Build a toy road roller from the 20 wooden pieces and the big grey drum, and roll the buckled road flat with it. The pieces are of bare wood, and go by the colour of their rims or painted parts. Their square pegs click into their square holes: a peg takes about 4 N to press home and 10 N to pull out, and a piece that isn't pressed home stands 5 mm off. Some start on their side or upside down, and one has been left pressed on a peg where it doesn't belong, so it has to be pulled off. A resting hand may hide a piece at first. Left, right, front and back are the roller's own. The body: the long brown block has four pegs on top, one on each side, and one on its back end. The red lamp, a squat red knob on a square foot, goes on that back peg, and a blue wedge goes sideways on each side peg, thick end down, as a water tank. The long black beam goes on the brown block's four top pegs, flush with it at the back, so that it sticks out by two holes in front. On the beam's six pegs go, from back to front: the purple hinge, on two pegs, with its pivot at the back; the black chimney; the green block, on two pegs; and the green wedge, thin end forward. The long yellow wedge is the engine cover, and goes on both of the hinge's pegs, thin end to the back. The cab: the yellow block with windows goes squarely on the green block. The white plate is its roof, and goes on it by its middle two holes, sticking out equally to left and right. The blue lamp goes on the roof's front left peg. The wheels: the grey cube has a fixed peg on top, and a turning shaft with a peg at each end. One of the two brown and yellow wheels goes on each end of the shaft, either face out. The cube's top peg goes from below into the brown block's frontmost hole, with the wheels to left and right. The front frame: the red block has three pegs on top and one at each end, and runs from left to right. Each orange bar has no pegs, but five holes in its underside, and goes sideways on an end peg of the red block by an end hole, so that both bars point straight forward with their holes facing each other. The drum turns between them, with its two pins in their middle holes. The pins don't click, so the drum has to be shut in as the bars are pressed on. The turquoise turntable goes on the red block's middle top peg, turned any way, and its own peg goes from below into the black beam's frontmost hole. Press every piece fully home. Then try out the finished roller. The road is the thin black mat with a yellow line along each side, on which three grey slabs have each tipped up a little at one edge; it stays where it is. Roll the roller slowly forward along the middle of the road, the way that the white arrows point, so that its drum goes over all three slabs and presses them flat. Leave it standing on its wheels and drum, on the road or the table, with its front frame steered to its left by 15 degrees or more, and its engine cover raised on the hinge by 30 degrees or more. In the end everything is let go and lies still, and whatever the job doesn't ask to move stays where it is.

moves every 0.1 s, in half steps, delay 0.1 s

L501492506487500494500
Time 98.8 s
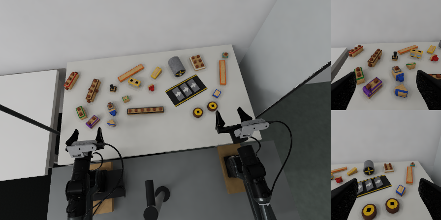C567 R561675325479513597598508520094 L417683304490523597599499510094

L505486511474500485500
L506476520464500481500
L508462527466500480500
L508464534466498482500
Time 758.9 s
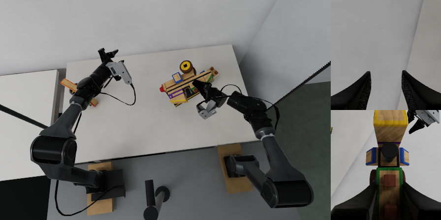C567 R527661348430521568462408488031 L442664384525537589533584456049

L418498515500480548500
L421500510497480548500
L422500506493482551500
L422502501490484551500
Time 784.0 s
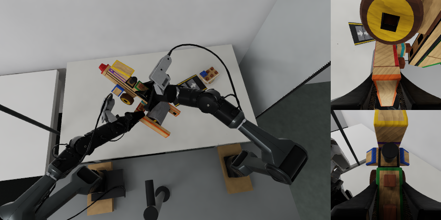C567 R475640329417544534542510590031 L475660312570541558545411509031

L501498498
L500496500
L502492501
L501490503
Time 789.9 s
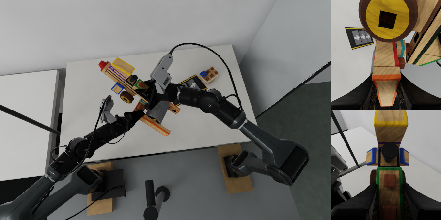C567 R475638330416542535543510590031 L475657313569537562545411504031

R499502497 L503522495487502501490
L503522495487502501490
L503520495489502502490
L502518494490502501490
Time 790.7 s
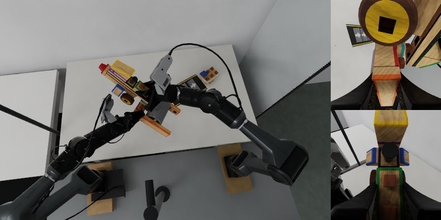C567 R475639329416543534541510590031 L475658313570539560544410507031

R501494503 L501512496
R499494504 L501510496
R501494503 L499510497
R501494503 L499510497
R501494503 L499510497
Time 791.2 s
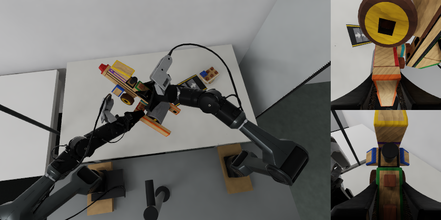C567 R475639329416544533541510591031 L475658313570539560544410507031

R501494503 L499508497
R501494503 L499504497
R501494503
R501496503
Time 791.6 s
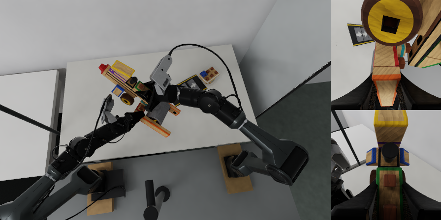C567 R475639329416544533542510590031 L475659312570540560544411508031

R501496503
hold
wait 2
L503498499
L504494501501498503490
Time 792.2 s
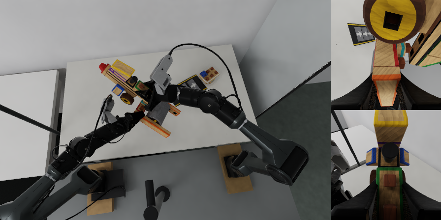C567 R475639329416543534542510590031 L475659312570540559544411508031

L504492501
L506488502
L507482504
L507482504
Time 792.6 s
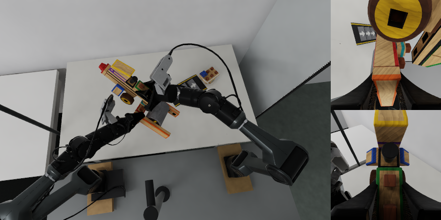C567 R475639329416543534542510590031 L475660312568543559546412510031

L507482504505500496490
L507484504
L507484504
L508482506
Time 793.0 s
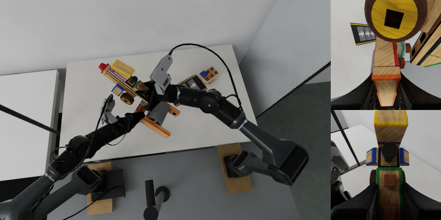C567 R475639329416543534542510590031 L475659312568542559546412510031

L509482504
L508484503
L508484498
L511484495506500499490
L511482495507500497490
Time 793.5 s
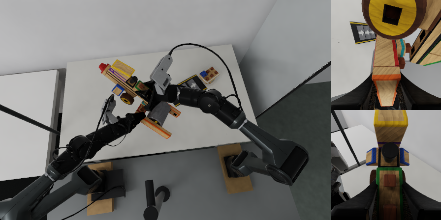C567 R475639329416543534542510590031 L476660311568544558546412511031

L511478495509500497490
L509474497511500495490
L508472496509500494490
L506470499512500493490
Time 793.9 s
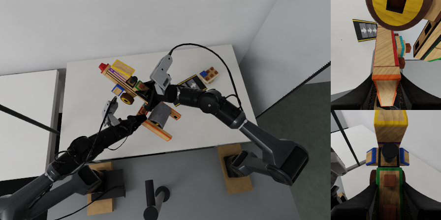C567 R475639329416543534542510590031 L477661309567546558548413513031

L506470502512500493490
L505470503512502493490
L505472503513502494490
L505472503513502494490
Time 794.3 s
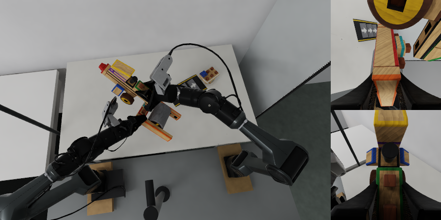C567 R475639329416543534542510590031 L477661309567546558548413513031

L504472505512500493490
L505474503511502495490
L503480502508502496490
L503486502507502497490
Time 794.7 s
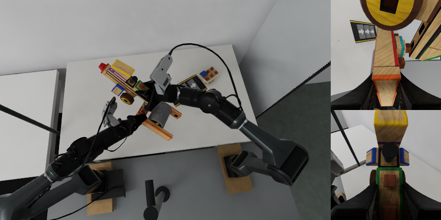C567 R475639329416543534542510590031 L477659309568543560547412511031

L503486502
R500504500 L502488501
R498504499 L502488501
R498504499 L502488501
R498506499 L502490501
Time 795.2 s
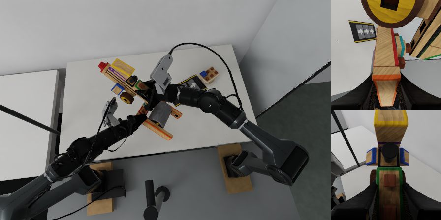C567 R475638329416542534542510590031 L477659309568543559546412510031

R498506499 L502492501
R498506499 L502492501
R498506499 L502492501
R498508499 L500494500
R498506499 L502494501
R498506499 L502494501
R499506497 L500494500
R499506497 L500494500
R498506499 L502496501
R500506500 L502496501
R500506500 L502496501
R500502500 L499498502500500500490
R501500498500500500490 L496500502
R503496499 L496504502497498501490
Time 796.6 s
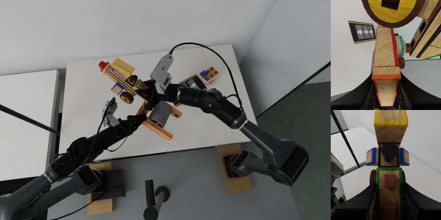C567 R476637329416542535542510590031 L477659309568542560547412509031

R503494499502500501490 L497506501
R503496499 L494510501
R503496499 L492514502
L488514507
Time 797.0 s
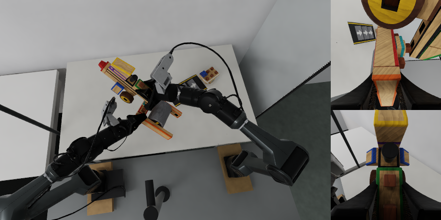C567 R476637329416542535542510590031 L477658310568541560546412508031

L486512510
L485514512496498502490
L486516510
L488518507492500502490
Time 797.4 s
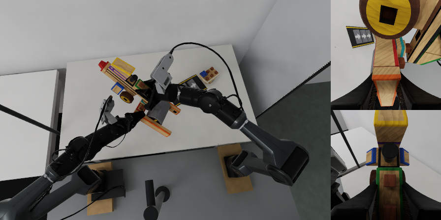C567 R476637329416541535543510590031 L475657312568539562546411505031

L496518499490502501490
L503518495486502500490
R501502496 L506520492484502499490
R499504497 L506520492484502499490
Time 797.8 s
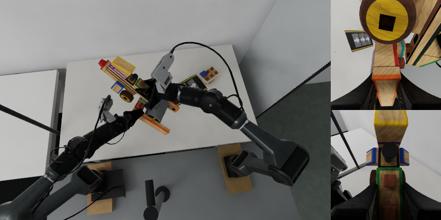C567 R476636330416540536543510590031 L474656313568537563546411502031

R499504497 L506522492484502499490
R499504497 L505522489484502502490
L505522489484502502490
L507522490483504501490
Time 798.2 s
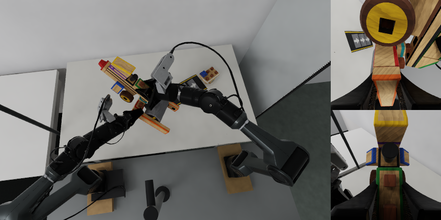C567 R476637329416541535542510590031 L474656314568537564545411503031

L508524488486504500490
L507522490489504502490
L504520491492504504490
R501496503 L503518492493504503490
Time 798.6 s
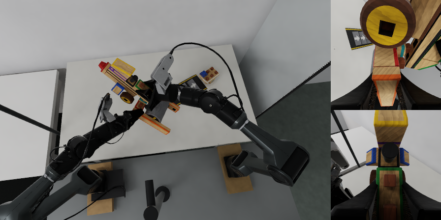C567 R476638329416542534542510590031 L475656313568538562544410507031

R501494503 L502516494495504504490
R499492504 L502512497
R499492504 L498510499
R501492503 L497508501
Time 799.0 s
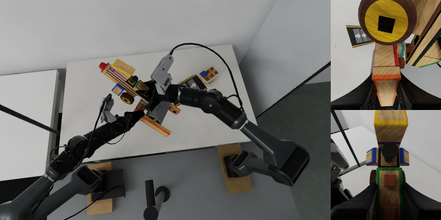C567 R476638329416542534542510590031 L475657312569539560545411506031

R501492503 L497508501
R501492503 L497506501
R501492503 L499506502
R501492503 L500504500
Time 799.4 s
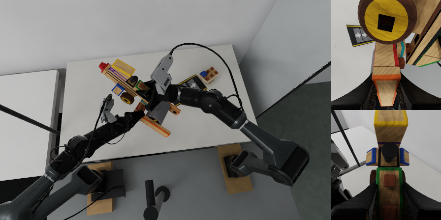C567 R476638329416542534542510590031 L475657312569540560545411506031

R499494502
R499494502
R501494503
R501494503
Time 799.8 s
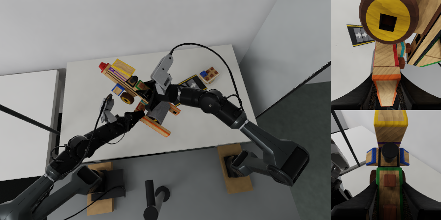C567 R476638329416542534542510590031 L475658312569540560545411507031

R499496502
hold
hold
hold
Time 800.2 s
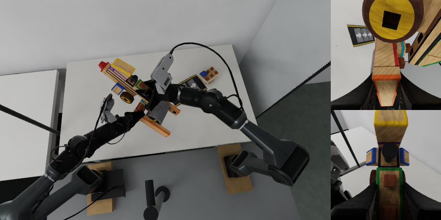C567 R476637329416542535542510590031 L475658312569540560546411507031

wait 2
L501500503
L502498504502498501490
L503496502
L503492502
L506486502
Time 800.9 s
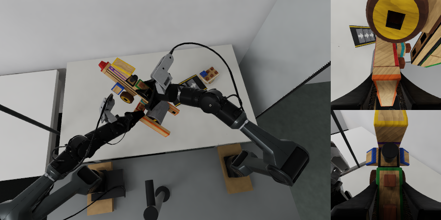C567 R476637329416542535542510590031 L475659313568542560547412508031

L506484502
L506482502
L506482502
L506482502
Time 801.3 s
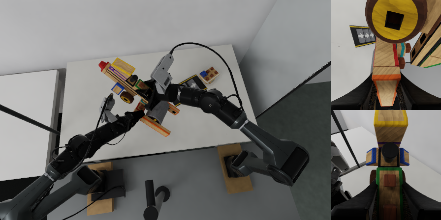C567 R476637329416542535542510590031 L475658313567542561547412509031

L507484500
L507486500
L507486500
L507488500
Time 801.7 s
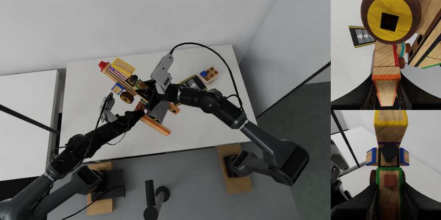C567 R476637329416542535542510590031 L475657313567542561547412509031

L506488499
L509488494
L510488488
L509488489
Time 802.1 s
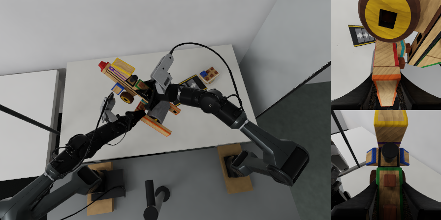C567 R476637329416542535542510590031 L476657312568542560547412509031

L506486492507500497490
L506482492508500496490
L506480492508502496490
L506480492508500496490
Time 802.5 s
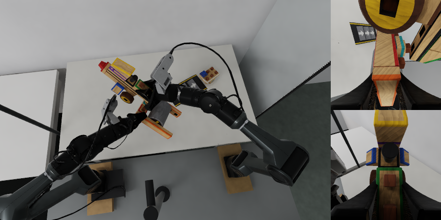C567 R476637329416542535542510590031 L477658311567544560548413510031

L503480495509502497490
L501480498508500496490
L501480498509502497490
L501480498508502496490
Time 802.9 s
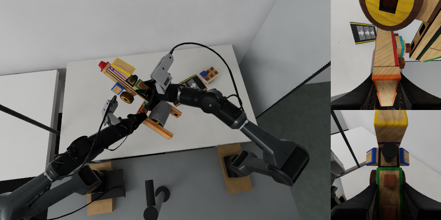C567 R476637329416542535542510590031 L477658310567544560548413511031

L501480498509502497490
L501482498508502496490
L501484498507502497490
R501504498 L503486499507502497490
R501504498 L502488501507500497490
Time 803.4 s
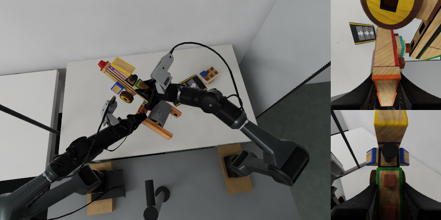C567 R476637329416541535542510590031 L477658310567543560548413510031

R501504498 L502488501
R501504498 L503488502
R502504501 L503488502
R501504498 L503490502
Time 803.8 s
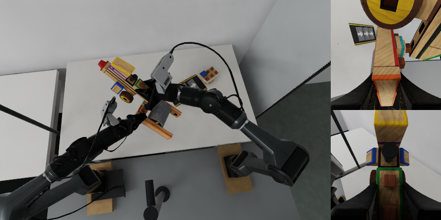C567 R476636329416541535542510590031 L477657310567543561548413509031

R501506498 L502490501
R500506500 L502492501
R500506500 L502492501
R500508500 L502494501
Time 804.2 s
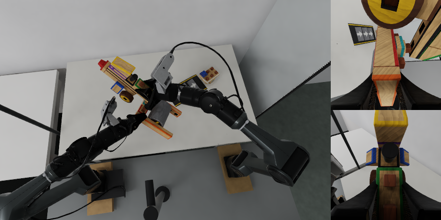C567 R476636329416540535542510590031 L477657310567542561547412509031

R500506500 L502494501
R500506500 L502494501
R500506500 L502494501
R500506500 L502494501
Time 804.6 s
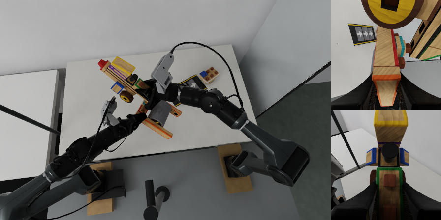C567 R476636329416540535543510590031 L477657310567542561547412509031

R500506500 L502494501
R500506500 L502496501
R500506500 L502496501
R500504500 L502496501
R500506500 L500496500
R500506500
R500502500 L500498500
R501498498500500500490 L498502499499500502490
R501496498 L498504499
R503494499501500503490 L497506501
R503494499 L493510503497498501490
R503494499 L489514505
R500496500 L485514509
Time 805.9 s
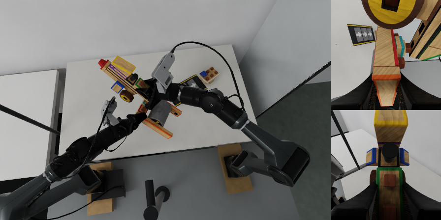C567 R476636330415540535542510590031 L477657310567541561547412507031

L483516511
R499496497 L482516512496498502490
R499496497 L485518512
R499496497 L487522508493500503490
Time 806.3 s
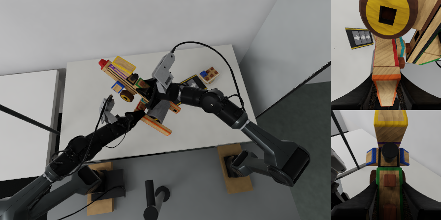C567 R476636330415540536543510590031 L476655312568539563546411505031

R499496497 L493520503492500502490
R501498496 L499516497490500501490
R499500494 L501518496487500501490
R499500494 L501520496486500500490
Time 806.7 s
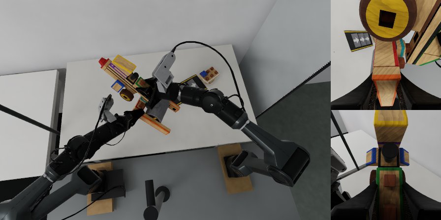C567 R476635330415539536543510590031 L475655313568537563547412502031

R499500494 L501520496486500500490
L501520496487500501490
L501520496487500501490
L501520496486500500490
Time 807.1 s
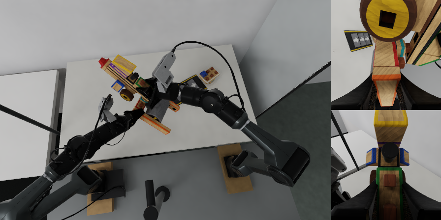C567 R476635330415539536543510590031 L475655313568537563546411502031

L501520496487500501490
L501520496490500501490
L499518497492500502490
L499516497493500503490
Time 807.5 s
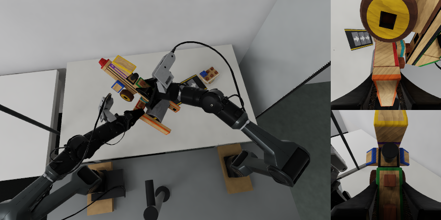C567 R476636330416540536543510590031 L475655313568538562546411504031

L499514497
R501494503 L499512497
R501492503 L499510497
R501492506 L499510497
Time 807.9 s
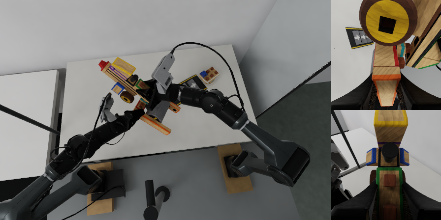C567 R476637329416541535542510590031 L475656313568539562545411507031

R501490506 L499508497
R501490506 L501508496
R501490506 L501508496
R501492506 L501508496
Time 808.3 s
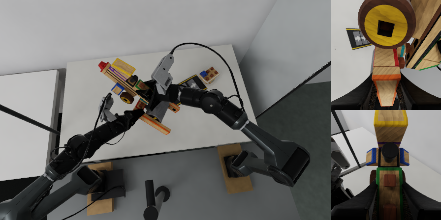C567 R476637329415541534542510590031 L475656313568539562546411506031

R501492506 L501506496
R501492506 L501506496
R501492506 L502506497
R501494506 L501504498
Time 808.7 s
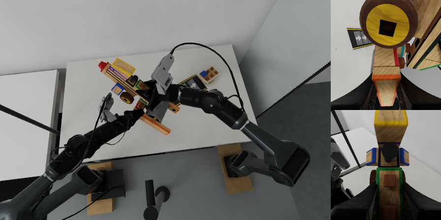C567 R476637329415541534542510590031 L475656313568540562546412507031

R501494506
R501494503
R501496503
hold
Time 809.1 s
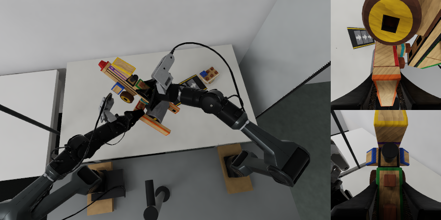C567 R476636329415540535542510590031 L475656313568540562546412507031

hold
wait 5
L502496501
L504492501502500504490
L504490501
